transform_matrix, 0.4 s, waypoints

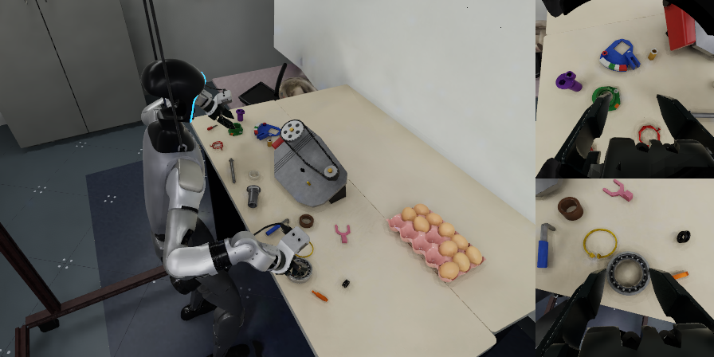R 216 -310 49, 65 20 -73, 28 -96 -2, 57. L 251 333 83, 69 -18 -70, -24 -97 1, 66. Camera -68 -805 863, 28 68 -67, 93 -38 0
right matrix: 0.705 0.282 0.651 0.216 0.196 -0.959 0.203 -0.310 0.681 -0.016 -0.732 0.049; gripper: 0.057
left matrix: 0.683 -0.236 0.692 0.251 -0.157 -0.972 -0.177 0.333 0.714 0.012 -0.700 0.083; gripper: 0.066

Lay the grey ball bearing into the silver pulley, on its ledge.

right matrix: 0.711 0.157 0.685 0.215 0.098 -0.987 0.125 -0.257 0.696 -0.022 -0.717 0.072; gripper: 0.037
left matrix: 0.682 -0.237 0.692 0.251 -0.157 -0.972 -0.177 0.333 0.714 0.012 -0.700 0.083
